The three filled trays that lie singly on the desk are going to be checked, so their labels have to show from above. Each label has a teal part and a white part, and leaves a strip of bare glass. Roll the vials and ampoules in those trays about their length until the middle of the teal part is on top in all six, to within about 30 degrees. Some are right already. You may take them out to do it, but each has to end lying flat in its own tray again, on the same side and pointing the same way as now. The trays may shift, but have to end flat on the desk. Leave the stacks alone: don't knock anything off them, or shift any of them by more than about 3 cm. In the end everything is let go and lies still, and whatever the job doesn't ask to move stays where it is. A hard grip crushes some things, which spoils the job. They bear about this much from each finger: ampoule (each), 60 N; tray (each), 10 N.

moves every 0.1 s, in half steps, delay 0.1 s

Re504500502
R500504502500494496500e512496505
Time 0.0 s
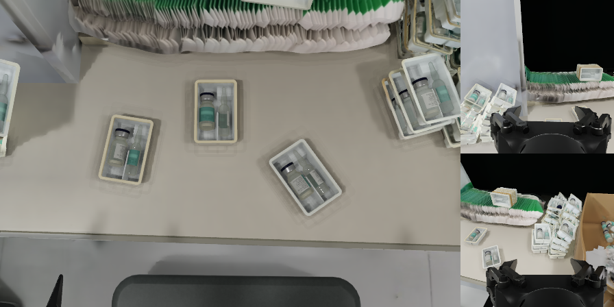C577 R581625251478558579597504523090e594557103 L447625253517530594598501482090e421570101

R502510504498488492500e527492514
R504514504497484488500e541486522
R506516506497478484500e554480529
R504522508497472480500e564476540
R507524512497466476500e575474552
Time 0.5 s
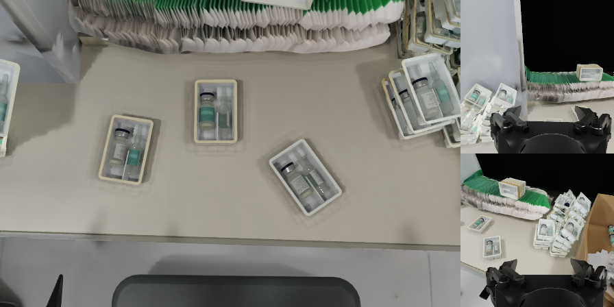C577 R582629253473562574592494538090e603554109 L447625253517530594598501482090e421570101

R503528514494462474500e582472565
R505530520494458472500e585468577
R501530524494452470500e587466591
R500532528494448468500e586464605
R496534532494446468500e581464619
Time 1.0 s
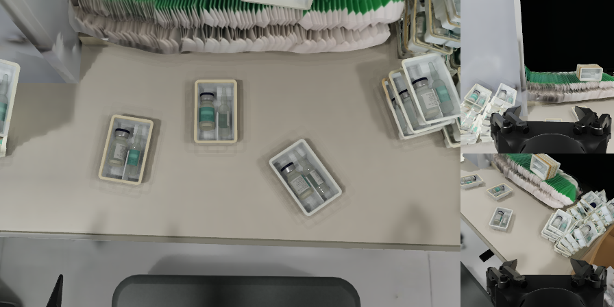C577 R583636257464573559567476570090e622547129 L447625253517530594598501482090e421570101

R494534536494442468500e574466632
R488534543494440466500e564468644
R483534549494438466500e553470657
R473534554494436466500e538474666
R469534560496434466500e522480673
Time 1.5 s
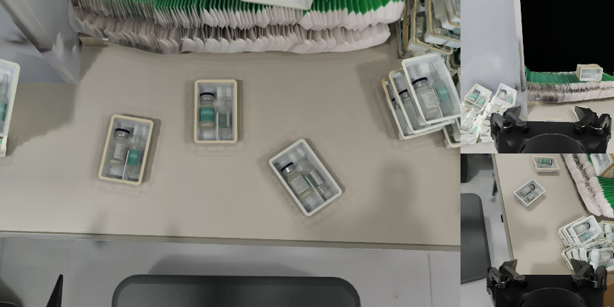C577 R581645267463586534514469594090e636539163 L447625253517530594598501482090e421570101

R458532567496434466500e504484678
R446534567496436466500e486492681
R434528572498434468500e470496678
R424524577500434470500e452502673
R410522577500438470500e436510666
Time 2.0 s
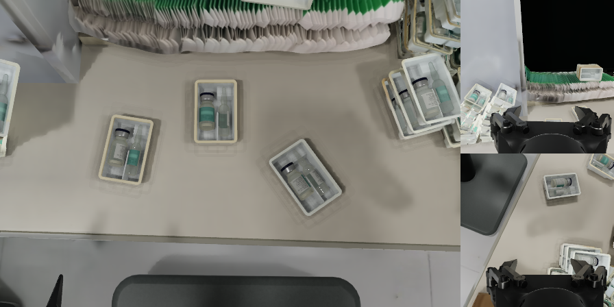C577 R571652282475596516458475587090e634537201 L447625253517530594598501482090e421570101

R398522572502440472500e421516657
R382518571504442474500e408520646
R375516563505446476500e399524632
R365512558505448478500e391526617
R363508548507450480500e388528603
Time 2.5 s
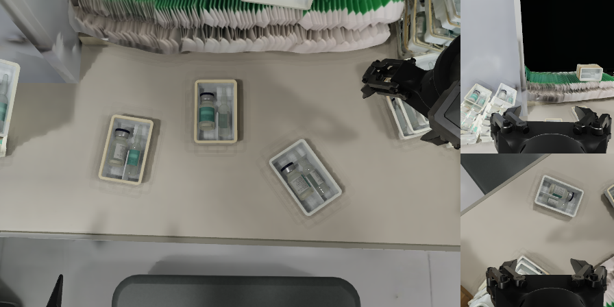C577 R548657300494599511417489555090e614541236 L447625253517530594598501482090e421570101

R358504540507454484500e385528587
R358502530507458486500e386528573
R363500524509464485500e389526561
R369496514509468487500e395524548
R378494507508470492500e406522536
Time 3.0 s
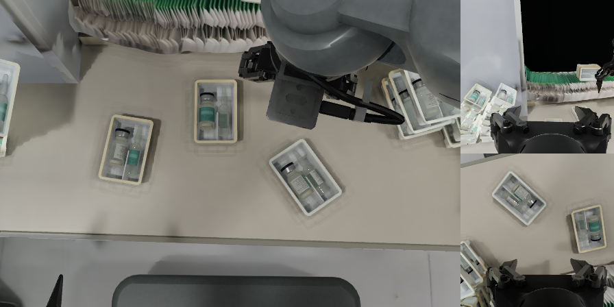C577 R513657310506598519402502519090e586547255 L447625253517530594598501482090e421570101

R390494504506474494500e415520527
R408494499506480494500e427518520
R424494496506484496500e441514513
R444496495504488498500e458510508
R468498498502494498500e474506506
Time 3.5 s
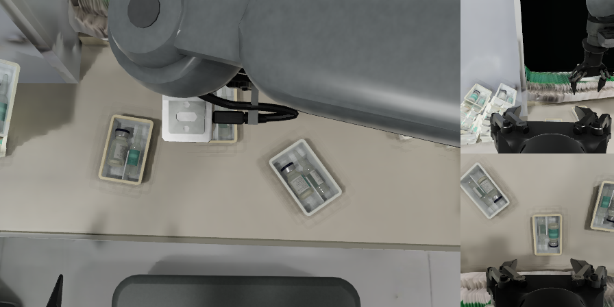C577 R493655310507596526400506503090e570551260 L447625253517530594598501482090e421570101

R486498499e488504503
R496500498
hold
hold
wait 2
R502512502500498498460
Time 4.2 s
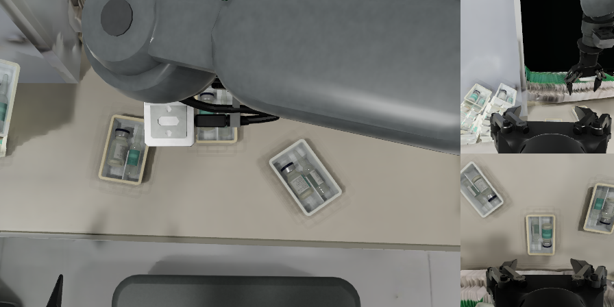C577 R492655310507596526400507502090e568552261 L447625253517530594598501482090e421570101

R506526504500498496460
R508536504500500496460
R508536502500500496460
R508536502500500496464
R506536502500500496477
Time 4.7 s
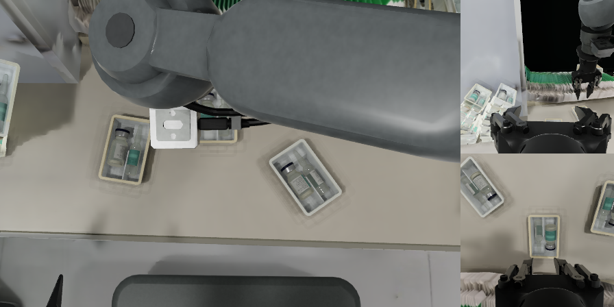C577 R493662311510596526401510501022e565555261 L447625253517530594598501482090e421570101

R508536502498500496491e484508501
R508536502
R508534504500500496500
R508536504500500494500
R502522500
